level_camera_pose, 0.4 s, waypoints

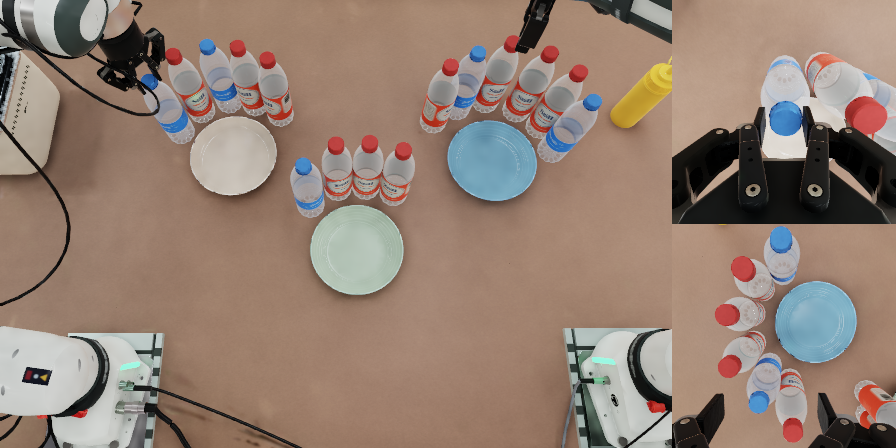R 315 714 583, 1 100 0, -34 0 -94, 80. L -388 834 573, 0 100 0, 69 0 72, 39. Camera 1048, -2 95 31, 100 2 0
R579679396501600500466500406080 L403708393500600500569500572039

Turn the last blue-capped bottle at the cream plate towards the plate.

R579678396501600500466500406080 L403706393500600500568500573000
